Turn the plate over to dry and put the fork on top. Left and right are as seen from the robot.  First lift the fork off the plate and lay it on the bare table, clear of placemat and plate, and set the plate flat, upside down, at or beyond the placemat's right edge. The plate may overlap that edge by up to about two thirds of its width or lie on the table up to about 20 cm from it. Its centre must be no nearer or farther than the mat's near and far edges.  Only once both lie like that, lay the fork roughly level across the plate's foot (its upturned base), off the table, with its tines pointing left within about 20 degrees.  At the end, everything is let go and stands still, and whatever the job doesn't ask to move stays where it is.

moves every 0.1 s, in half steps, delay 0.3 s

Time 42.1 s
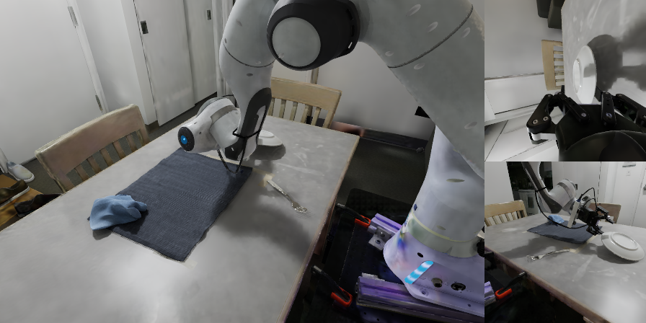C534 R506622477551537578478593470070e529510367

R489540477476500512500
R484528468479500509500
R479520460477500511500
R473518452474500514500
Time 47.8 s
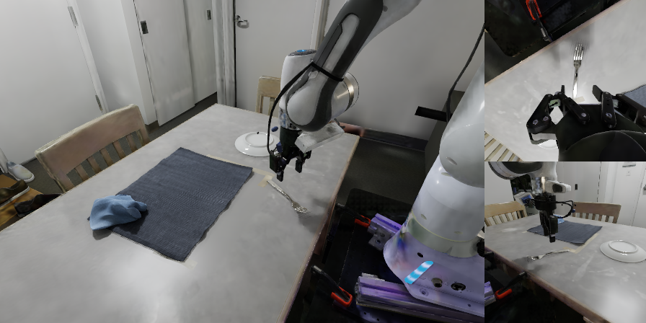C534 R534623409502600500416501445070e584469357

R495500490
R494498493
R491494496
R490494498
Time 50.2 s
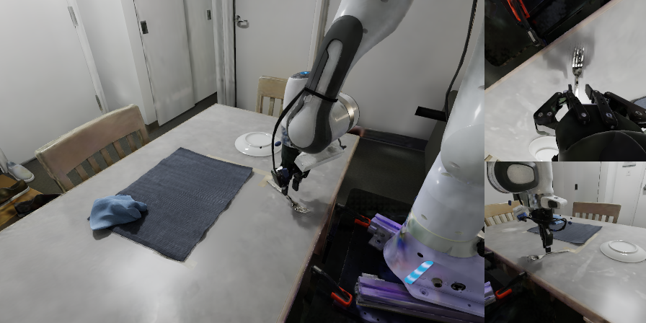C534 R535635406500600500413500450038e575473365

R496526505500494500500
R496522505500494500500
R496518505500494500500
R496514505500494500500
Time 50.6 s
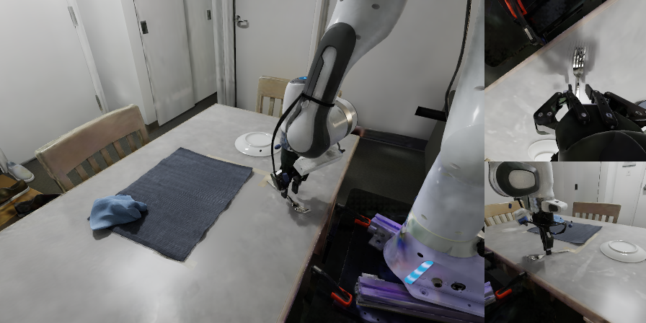C534 R535638406500600500413500451038e572474367

R496512505500494500500
R497512503500494500500
R499512504
R499510502
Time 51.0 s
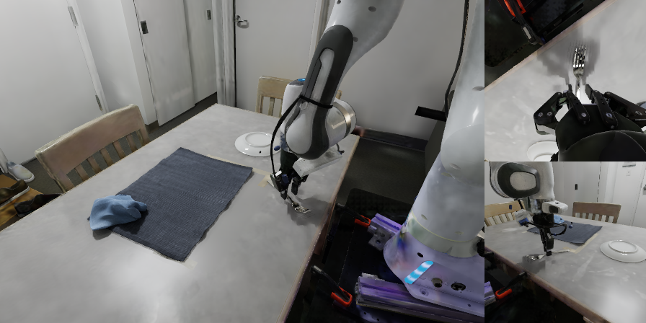C534 R535639406501600500413500451038e571475368

R499506502
hold
hold
hold
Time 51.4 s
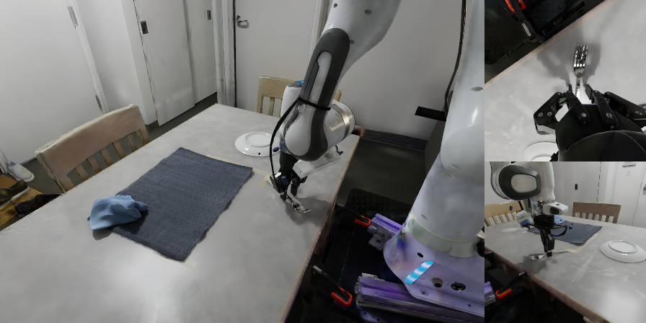C534 R535640406501600500414500449038e570476369

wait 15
R503500497
R503500497
hold
hold
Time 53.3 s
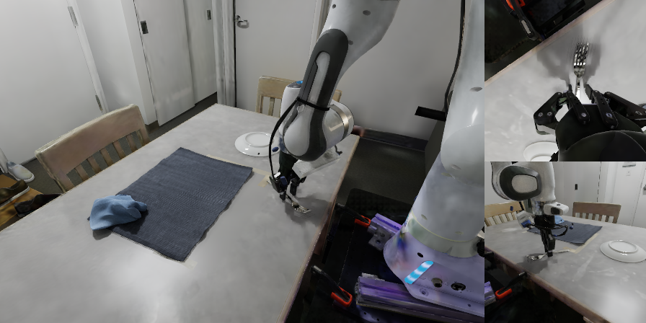C534 R534640407500600500414500448038e570476370

hold
hold
R500500500500500500462
R500500500500500500462
R500500500500500500464
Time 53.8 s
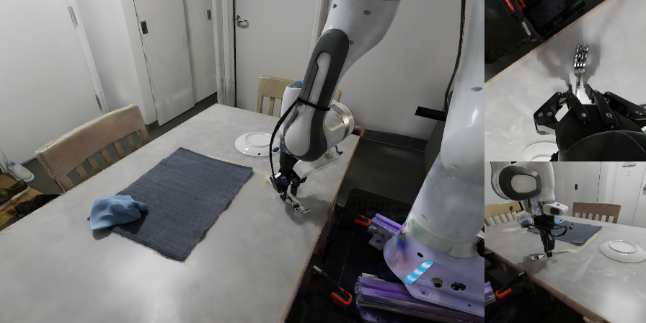C534 R535640407500600500414500448038e570476370

R500500500500500500474
R500500500500500500484
R500500500500500500493
R500500500500500500493
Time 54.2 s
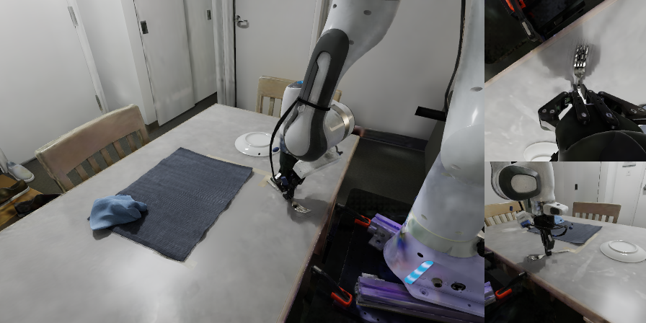C534 R535640407500600500414500448012e570476370

R500500500500500500493
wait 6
R500482500
R500464500500502500493
R498432510500514500493
R497408518500524500493
R491408541500532500493
R485420558500534500493
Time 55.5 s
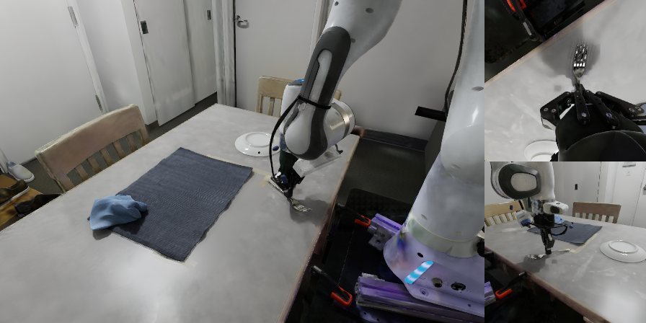C534 R535638407500600500414500449007e572475368

R481438568500534500493
R478466581499534497493
R477486590499534497493
R476502598497536497493
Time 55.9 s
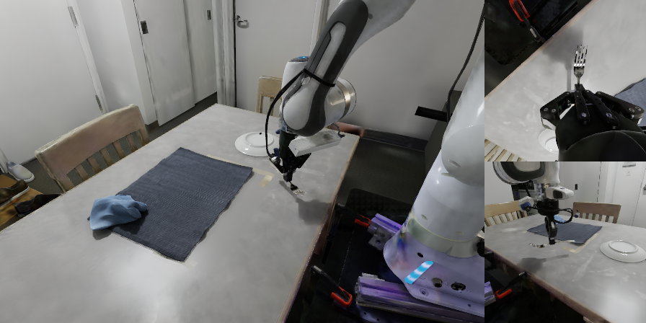C534 R533626413499600500408499461007e580470361

R476512604497536497493
R475520608498536495493
R472524609496536494493
R471526611496536494493
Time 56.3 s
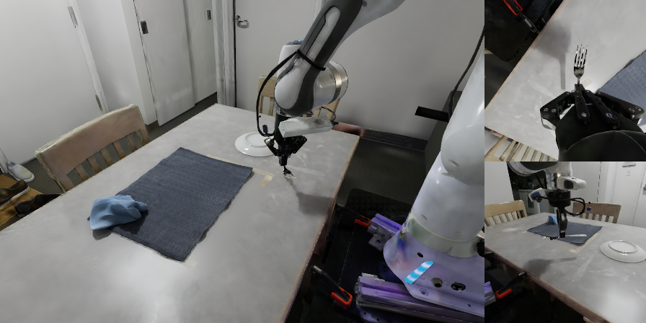C534 R530620424498600501403498476007e581471362

R471526613495538496493
R471526613498538495493
R472526614498536495493
R471526611498536495493
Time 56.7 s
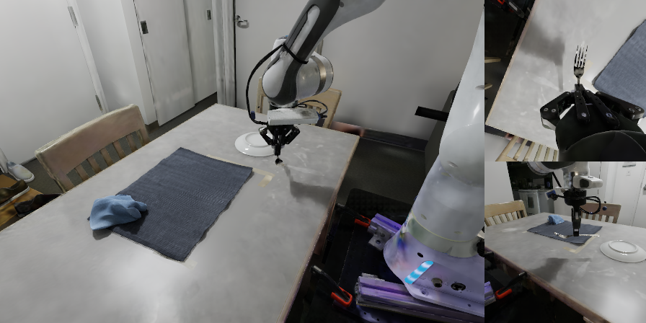C534 R527620438498600501400498492007e576474368

R471528611495536496493
R473528612495536496493
R474528614496536494493
R474530614498536495493
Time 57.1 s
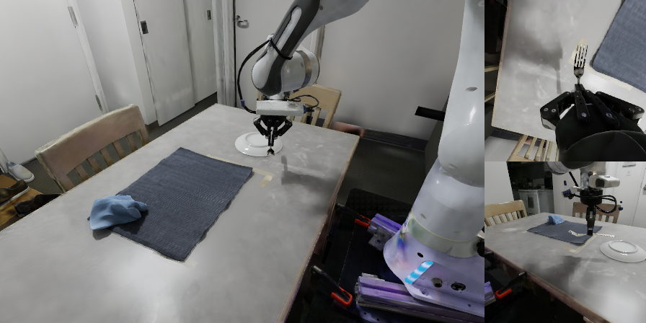C534 R523620453498600501400498509007e571478375

R472534614498538495493
R473538612498536495493
R476540604498534495493
R480540587498528495493
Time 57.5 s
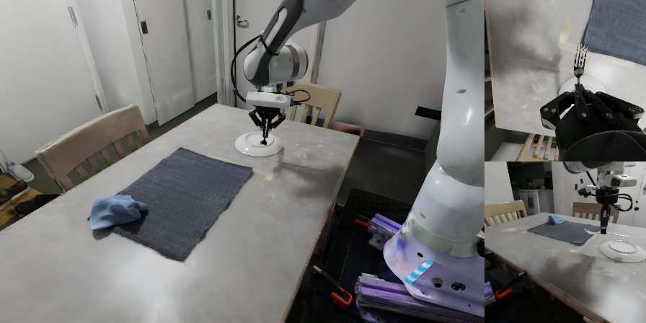C534 R520620467498600501403498525007e566484382

R486552567498522495493
R489560552497518497493
R493562540497514497493
R496560535498512495493
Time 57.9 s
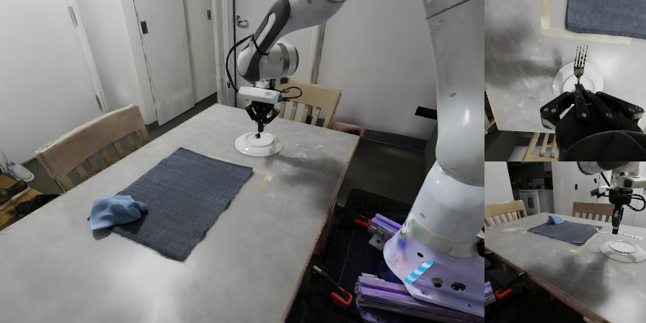C534 R517621479498600501408498538007e562491389

R497554531498512495493
R496548528497510497493
R498544527497510497493
R499544525497510497493
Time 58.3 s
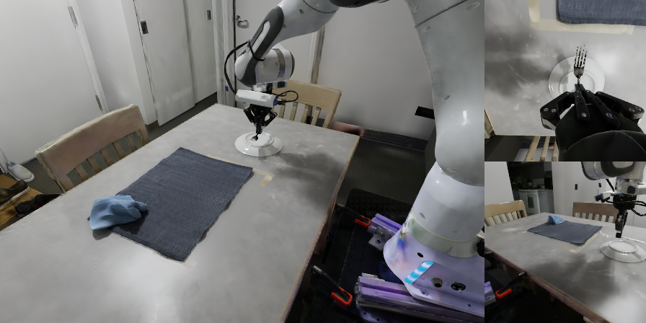C534 R515626483498600501410498543007e559496392

R500544523497510497493
R499542519497508497493
R500536517497506497493
R501532513497506497493
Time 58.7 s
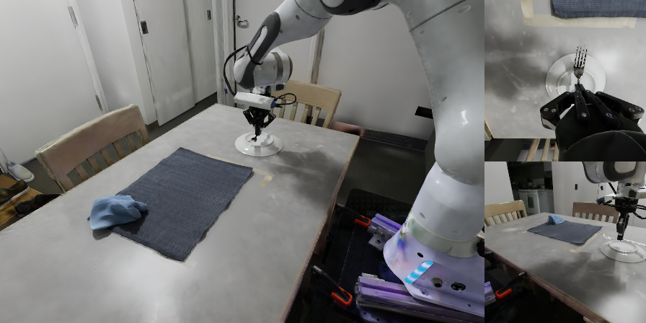C534 R515629486498600501411498545007e558499394

R502528511497506497493
R502526511497506497493
R503526510497506497493
R501524509
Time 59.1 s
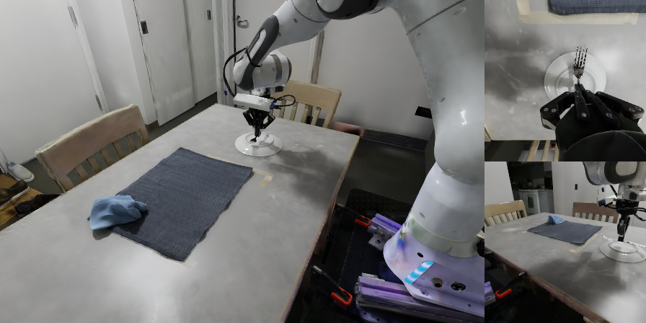C534 R515630487499600501411498546007e557501395

R502518507
R500510504
hold
hold
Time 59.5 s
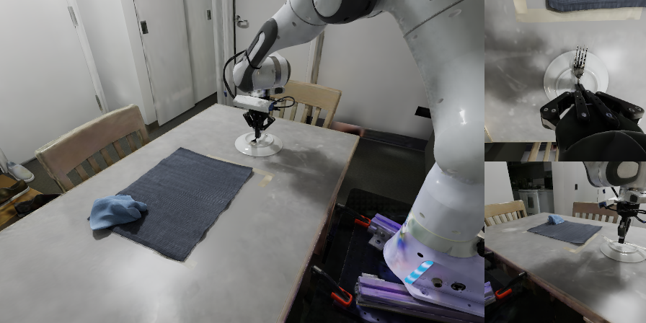C534 R515633487500600500412500548007e557502397

R501496498
R501498498
hold
R501498496
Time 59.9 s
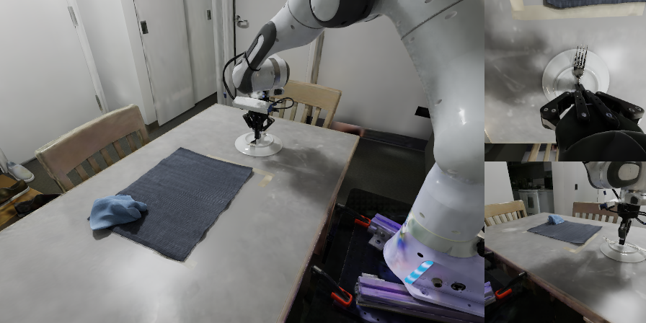C534 R515634488500600499413500549007e556504397

R501498496
R501498496
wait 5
R501498498
R503498499
R503498499
R503498499
R503496499501498498540
R503494499501498498540
R501486498500500500540
R501478498500500500540
R501454496500500500540
R503432497500500500535
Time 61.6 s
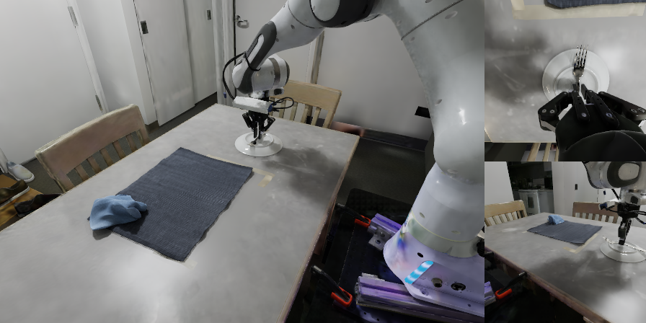C534 R515634488500600500412500548022e556503397

R507402494500500500526
R511382493501502498517
R517368489501502498508
R521362484
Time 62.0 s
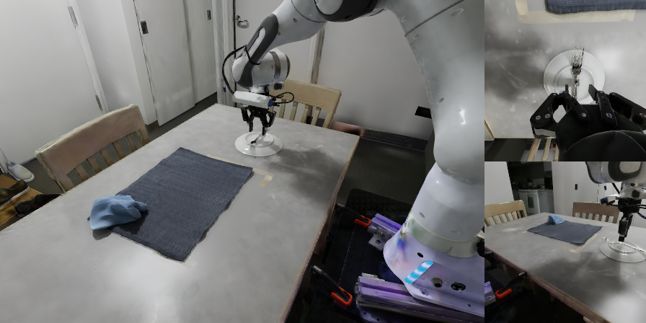C534 R514627488500600500412500548058e558500395

R516404485
R512448485
R506488489
R504510495
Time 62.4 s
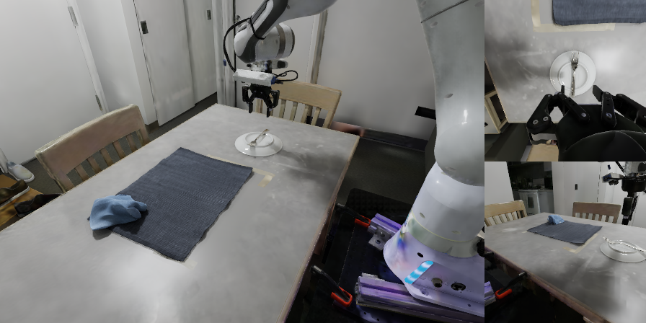C534 R516608488499600500412500548070e562492390

R501514498
R499510502
R498506506
R496504509
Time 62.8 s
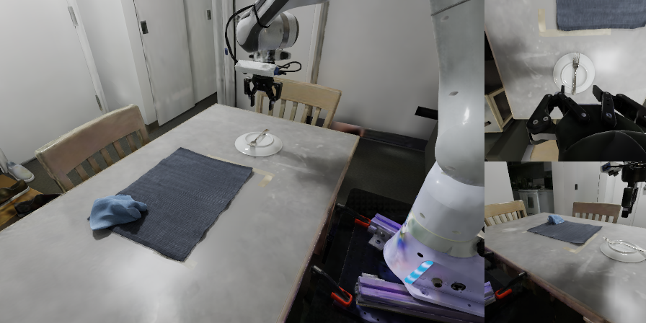C534 R517603486499600499412500548070e564488387

R496504509
R498504510
R496504509
R496502509
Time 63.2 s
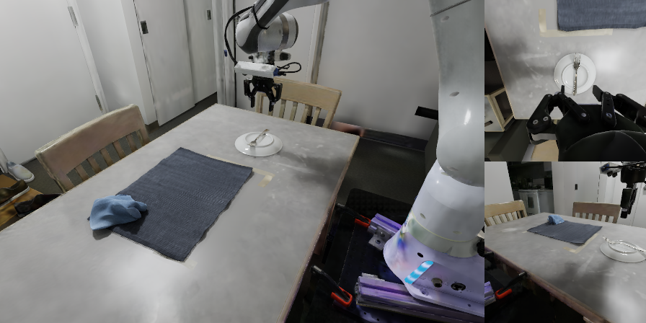C534 R517603485500600499412501548070e564488387

R495500507
R496500505
R497498503
hold
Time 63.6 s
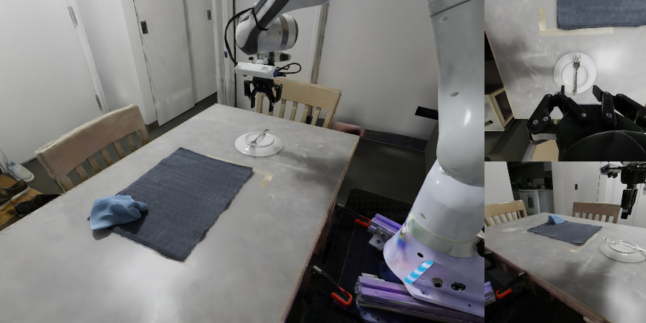C534 R517604486501600500413501548070e563489387

hold
hold
hold
hold
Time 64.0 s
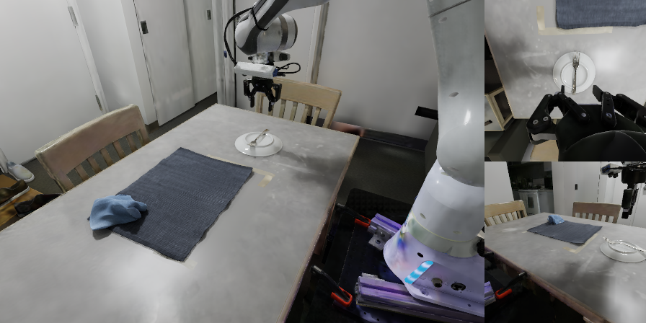C534 R517604487500600500412500548070e563489387

hold
hold
hold
hold
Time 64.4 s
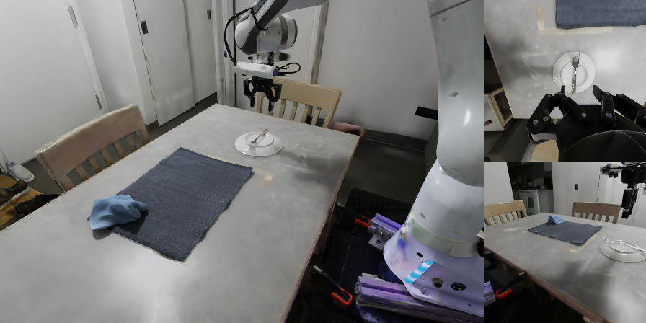C534 R517604487500600500412500548070e563489387

hold
hold
hold
hold
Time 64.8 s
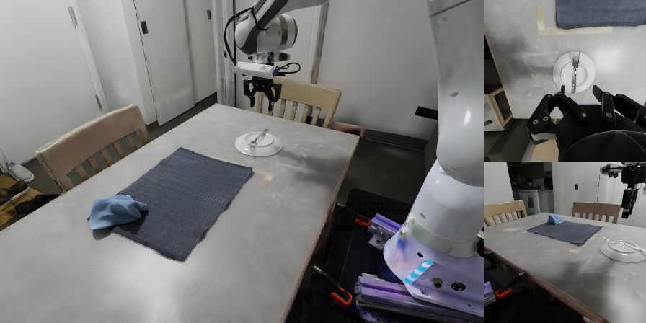C534 R517604487500600500412500548070e563489387

hold
hold
hold
hold
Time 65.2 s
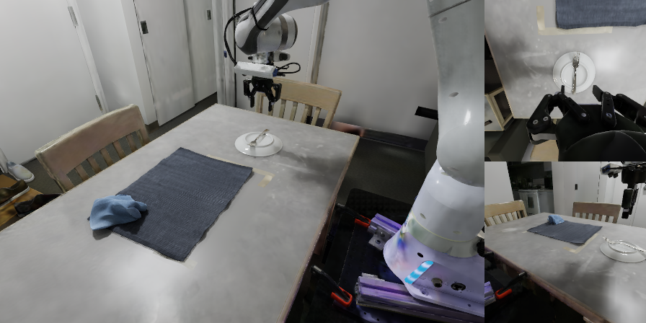C534 R517604487500600500412500548070e563489387

done
